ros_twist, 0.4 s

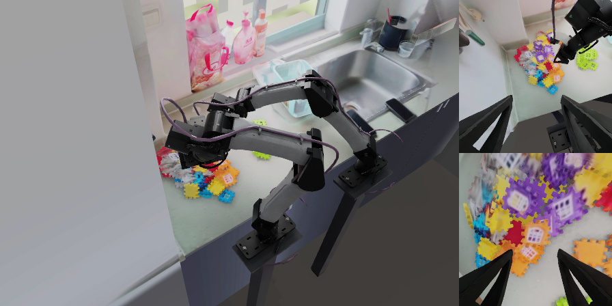R 373 157 64, 11 37 -92, 68 -71 -20, 67. L 219 328 297, 58 -18 -79, -30 -95 0, 71. Camera -376 655 1093, 52 -38 -76, -58 -81 1

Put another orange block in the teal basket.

right_twist: {linear: {x: 0.004, y: 0.009, z: -0.030}, angular: {x: -0.02, y: 0.06, z: 0.04}}
right_gripper: {position: 0.068}
left_twist: {linear: {x: 0.000, y: 0.000, z: 0.000}, angular: {x: 0.00, y: 0.00, z: 0.00}}
left_gripper: {position: 0.072}
